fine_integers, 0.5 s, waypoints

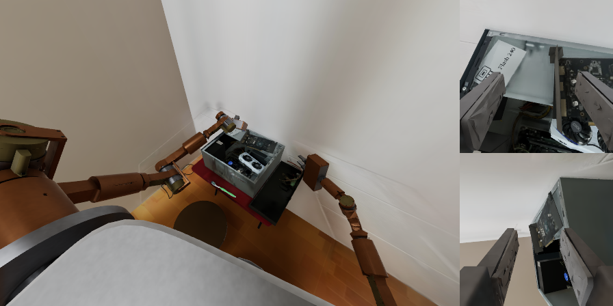R 721 -99 279, 76 60 -25, -18 -17 -97, 27. L 850 297 296, 69 -6 -72, -8 -100 0, 45. Base. Head 23 49. Camera 114 22 919, 61 28 -74, 38 -92 -4
72065,-9869,27852,-16894,8061,-6496,2684,85029,29675,29571,28802,-1169,11698,4508,0,0,0,3974,8498

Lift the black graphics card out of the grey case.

74422,-3712,22695,-16673,7283,-7679,2533,84667,27105,25406,29174,-1286,10647,4191,-10,11,0,3960,8475
